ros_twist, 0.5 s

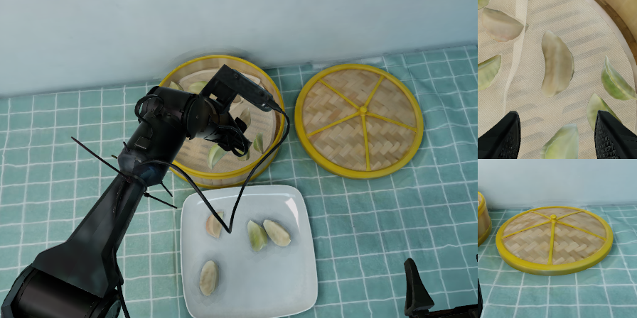R 181 -295 168, 97 -2 -22, -2 -100 -1, 99. L 476 -16 103, 32 -31 -90, -72 -69 -2, 43. Camera 149 8 773, 36 -5 -93, -14 -99 0

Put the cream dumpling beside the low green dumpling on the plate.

right_twist: {linear: {x: 0.000, y: 0.000, z: 0.000}, angular: {x: 0.00, y: 0.00, z: 0.00}}
right_gripper: {position: 0.099}
left_twist: {linear: {x: -0.001, y: 0.004, z: -0.006}, angular: {x: 0.02, y: 0.01, z: 0.00}}
left_gripper: {position: 0.043}
